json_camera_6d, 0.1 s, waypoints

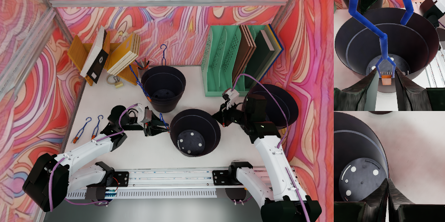R 222 21 754, -62 -28 73, 76 -46 47, 1. L -3 69 696, 100 -1 0, 1 87 -49, 23. Camera 849, -1 -50 -86
{"right": {"position": [0.222, 0.021, 0.754], "rotation": [-0.203, -0.846, -0.492, 0.756, -0.455, 0.471], "gripper": 0.001}, "left": {"position": [-0.003, 0.069, 0.696], "rotation": [-0.005, -0.495, -0.869, 0.007, 0.869, -0.495], "gripper": 0.023}}

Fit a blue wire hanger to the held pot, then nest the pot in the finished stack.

{"right": {"position": [0.221, 0.021, 0.754], "rotation": [-0.201, -0.844, -0.497, 0.754, -0.457, 0.471], "gripper": 0.000}, "left": {"position": [-0.005, 0.090, 0.720], "rotation": [0.061, -0.580, -0.812, 0.008, 0.814, -0.581], "gripper": 0.000}}
